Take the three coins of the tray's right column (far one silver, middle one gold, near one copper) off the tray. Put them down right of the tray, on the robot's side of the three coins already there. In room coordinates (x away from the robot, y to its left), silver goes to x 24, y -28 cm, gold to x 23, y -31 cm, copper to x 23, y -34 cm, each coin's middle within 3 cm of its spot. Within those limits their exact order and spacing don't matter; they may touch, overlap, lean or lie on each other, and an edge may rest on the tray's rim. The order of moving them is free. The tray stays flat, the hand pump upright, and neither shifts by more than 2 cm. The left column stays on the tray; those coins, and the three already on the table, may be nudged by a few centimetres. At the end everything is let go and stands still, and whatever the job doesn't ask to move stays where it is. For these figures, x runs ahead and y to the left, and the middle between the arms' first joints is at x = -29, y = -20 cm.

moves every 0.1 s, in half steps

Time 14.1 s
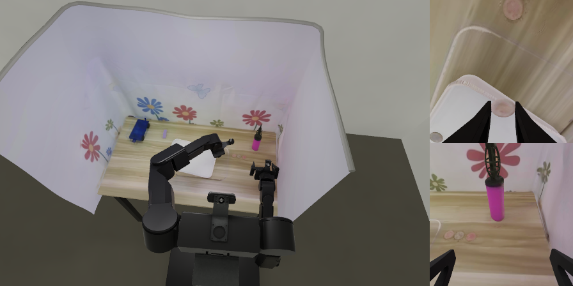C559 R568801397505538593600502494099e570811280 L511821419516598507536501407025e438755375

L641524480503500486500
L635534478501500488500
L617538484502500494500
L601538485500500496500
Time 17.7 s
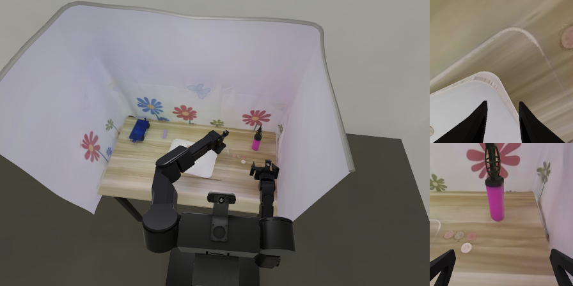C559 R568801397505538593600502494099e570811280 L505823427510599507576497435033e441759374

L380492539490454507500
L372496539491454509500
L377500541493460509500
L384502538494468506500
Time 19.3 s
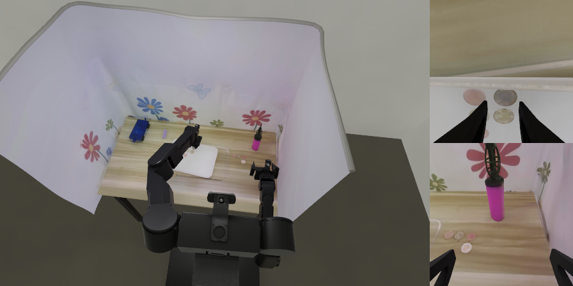C559 R568801397505538593600502494099e570811280 L469832438501600500596499473033e433756373

hold
L496496504
L497490508
L500492506
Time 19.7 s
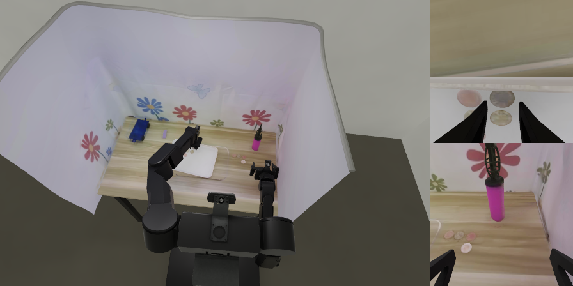C559 R568801397505538593600502494099e570811280 L469833437500600499596500472033e433756374

L500494504
L500496502
hold
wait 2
L500504504
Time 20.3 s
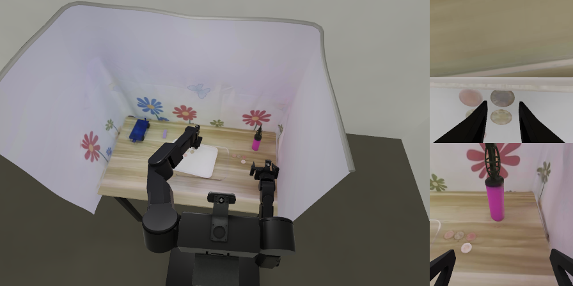C559 R568801397505538593600502494099e570811280 L469832438500600500596500473033e433755374

L502510506
L500516506
L506512502
L506508498
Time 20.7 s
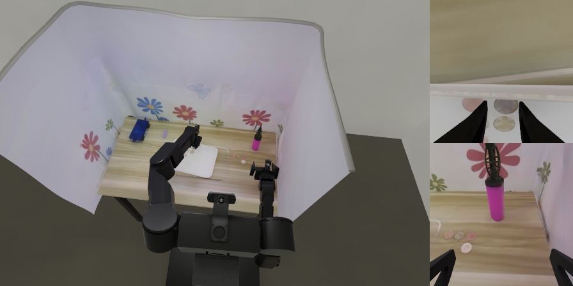C559 R568801397505538593600502494099e570811280 L468833439500600500596500473033e435755374

L506510496
L506510496
L504512496
L504512496
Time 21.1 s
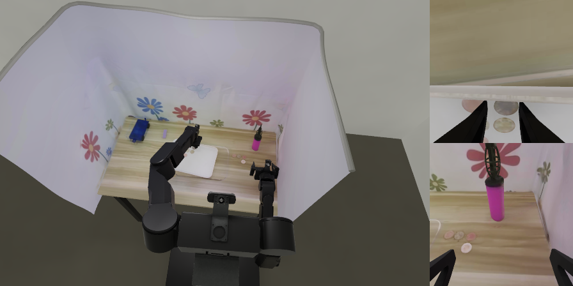C559 R568801397505538593600502494099e570811280 L468833440500600501596500473033e436755374

L504510494
L504508494
L504508494
L506508494
L506508494
L504508494
L504508494
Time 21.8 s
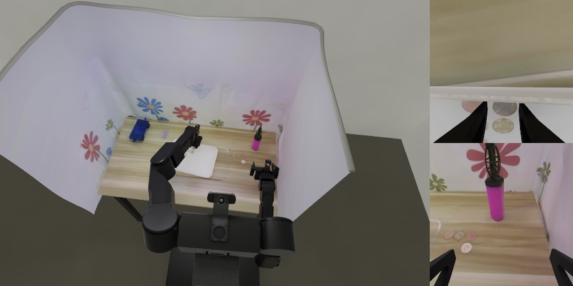C559 R568801397505538593600502494099e570811280 L469834440501600501596500473033e436755375

L502508494
L502508494
L502506496
L500506496
L500506496
L500506496
L500506496
L500506496
L500506496
L500506496
L500506496
L500506496500500500487
L500504496500500500487
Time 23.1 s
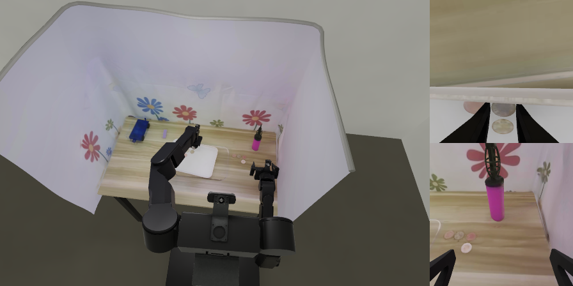C559 R568801397505538593600502494099e570811280 L469834440500600501596500473026e437755375

L500506494500500500493
L502506494
L500506494
L500506494
L498496494498502500506
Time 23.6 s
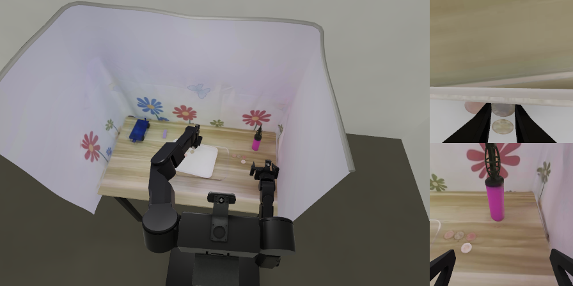C559 R568801397505538593600502494099e570811280 L469834440500600501596500474024e436755375

L500486494
L504468496
L506452500
L499454510
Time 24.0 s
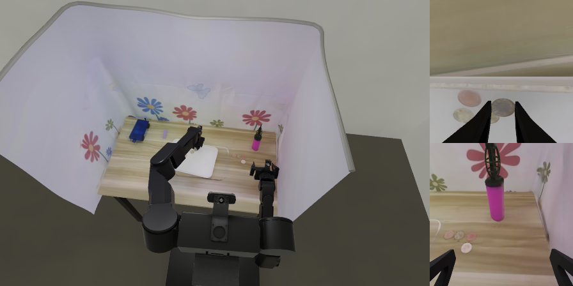C559 R568801397505538593600502494099e570811280 L472832436500600498596499472024e436755374

L489464519508500499500
L485472519506498500500
L485472517
L485472519
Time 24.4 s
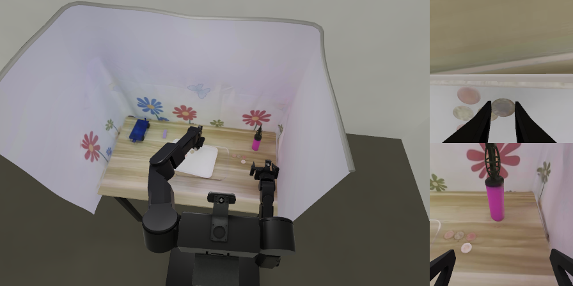C559 R568801397505538593600502494099e570811280 L473831436500600498596499472024e435755374

L485472519506500500500
L487476517
L495482512
L500492504
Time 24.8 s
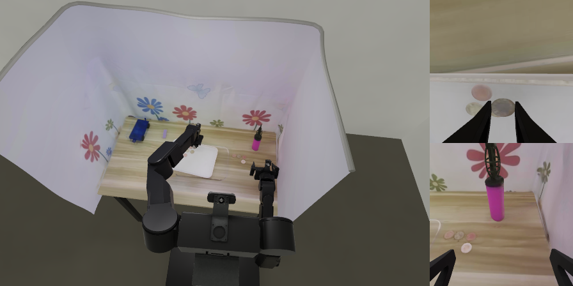C559 R568801397505538593600502494099e570811280 L470828438500600500596500473024e433754374

L502496502
hold
hold
hold
L512492497
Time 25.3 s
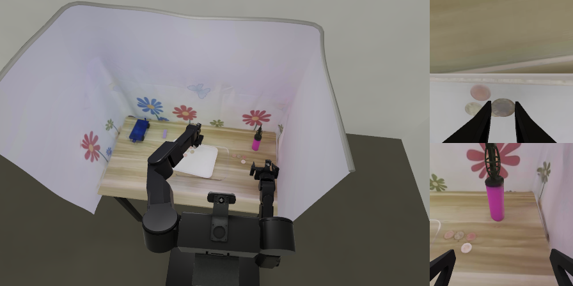C559 R568801397505538593600502494099e570811280 L471828438500600500596500473024e433754374

L526486492
L557480484502506498500
L580480476504510498500
L610482466508518497500
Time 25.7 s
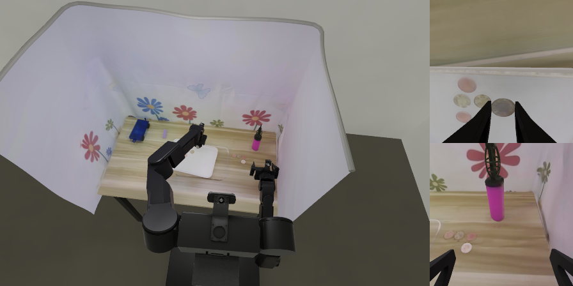C559 R568801397505538593600502494099e570811280 L476825436500600501596500474024e433754374

L641488454508524495500
L660498442508530493500
L656508441508532493500e573510507
L642520440506528496500e576510503
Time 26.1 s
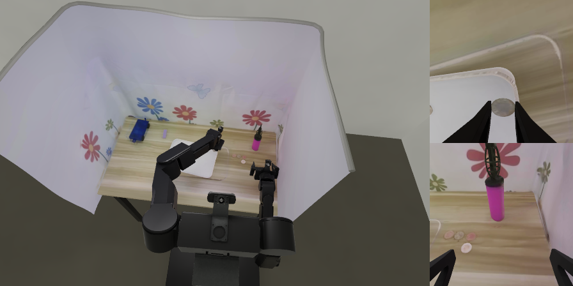C559 R568801397505538593600502494099e570811280 L504822428505600508590499457024e445755376

L632522444506526500500
L621524453506522498500
L605536452502516498500
L566548467500508502500
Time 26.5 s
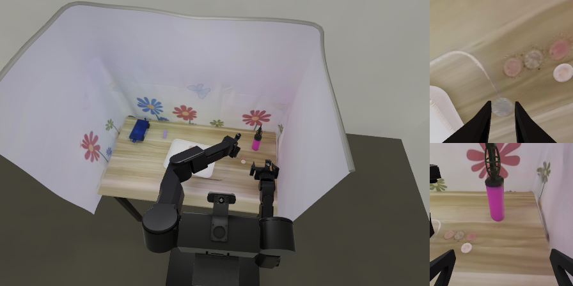C559 R568801397505538593600502494099e570811280 L527825421510599512584498446024e458757375

L541552479500504504500
L519546489
L509542487
L503532490
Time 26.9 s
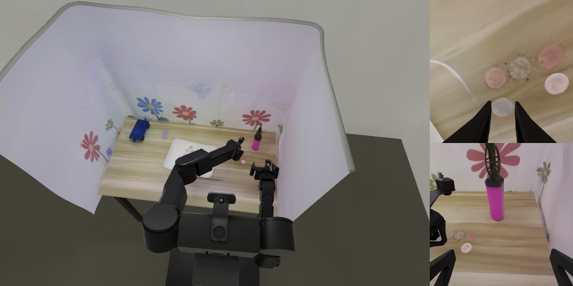C559 R568801397505538593600502494099e570811280 L530831420509599513584499445024e464759374

L501526490
L505516492
L509512489
L509512489
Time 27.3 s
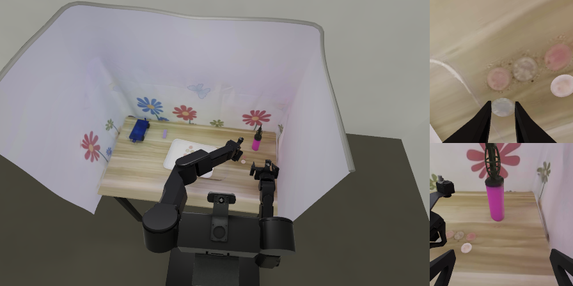C559 R568801397505538593600502494099e570811280 L530832420509599512584500446024e464760373

L509512489
L507512489
L505510490
L504506496
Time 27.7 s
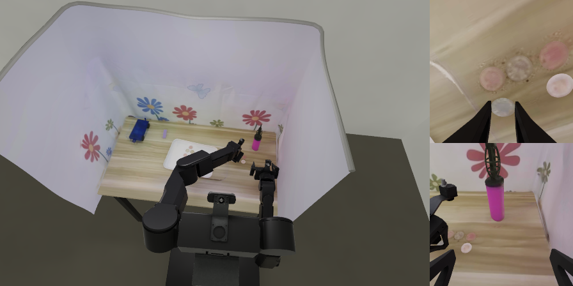C559 R568801397505538593600502494099e570811280 L530833419508599512583500445024e465760373

hold
hold
hold
hold
hold
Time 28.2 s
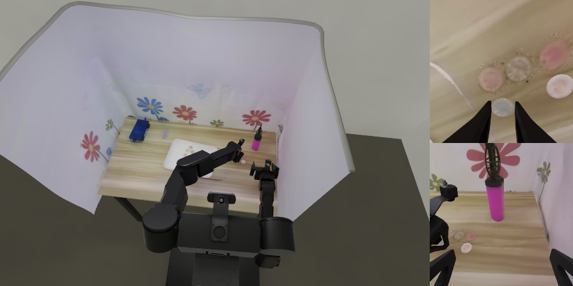C559 R568801397505538593600502494099e570811280 L531833419508599512583500445024e466761373

L500498500500500500514
L500498500500500500512
L500488500500500500508
L498478500
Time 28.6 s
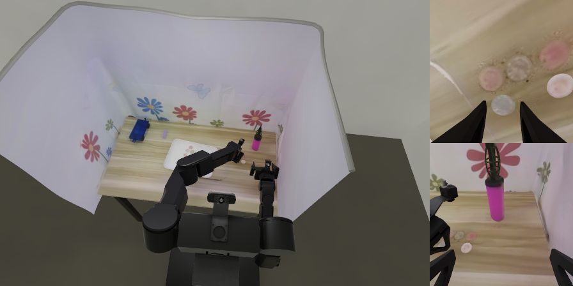C559 R568801397505538593600502494099e570811280 L531833418507599511584500445035e465760373

L480466503500504500500
L463454511502510500500
L422454528502516502500
L394464534500520504500
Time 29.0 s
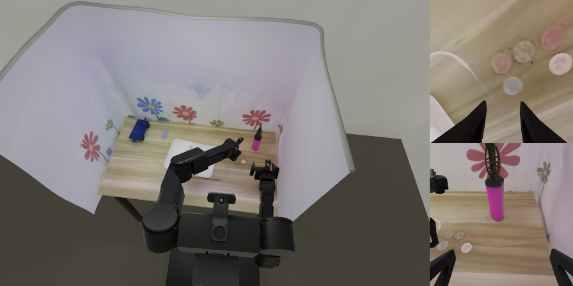C559 R568801397505538593600502494099e570811280 L524827419508599510577500436035e456757375

L376474533498528504500
L374478529496538506500
L370482531499540508500
L370486535499540508500
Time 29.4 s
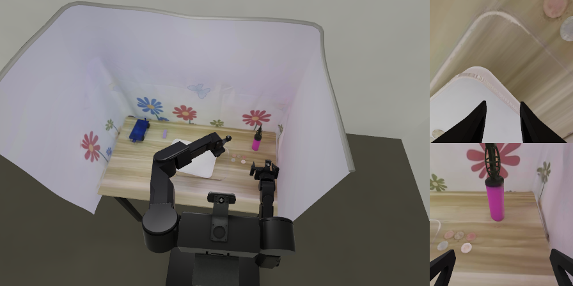C559 R568801397505538593600502494099e570811280 L504824423507600505557501418035e440751377

L366494536497538508500
L357500540497534510500
L363504540499526510500
L372504539501518510500
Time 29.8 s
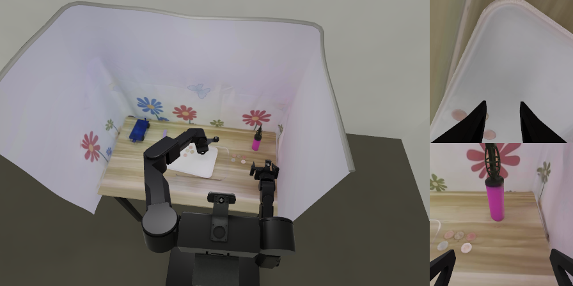C559 R568801397505538593600502494099e570811280 L482825427504600501528500404035e431744377

L400508529500510506500
L416508526500504504500
L439516518
L455520515500496504500
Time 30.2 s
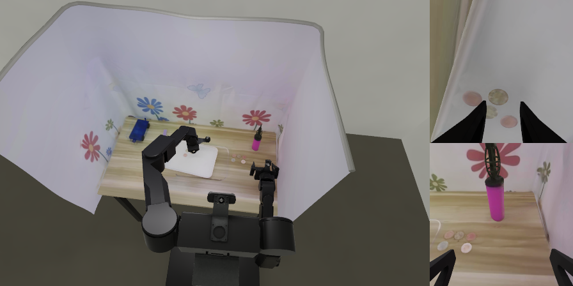C559 R568801397505538593600502494099e570811280 L468828431501600501520500402035e430743377

L476520508
L488518507
L506516500
L510516495
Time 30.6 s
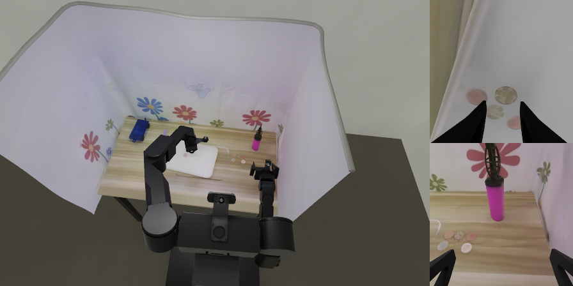C559 R568801397505538593600502494099e570811280 L466831432501600501521501402035e432743377

L502512496
L496508498
L496504498
L498504498
L498504498
L498504498
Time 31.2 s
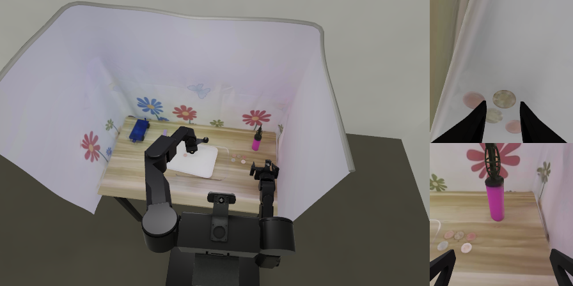C559 R568801397505538593600502494099e570811280 L466832432500600501521501402035e432744377

hold
hold
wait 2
L502506500
L504512498
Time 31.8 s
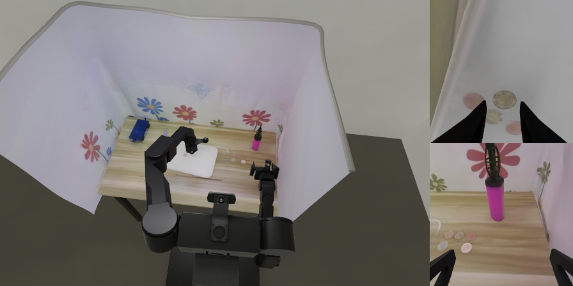C559 R568801397505538593600502494099e570811280 L466832432500600501522501402035e433744377

L506512496
L504508496
L502504500
L500504502
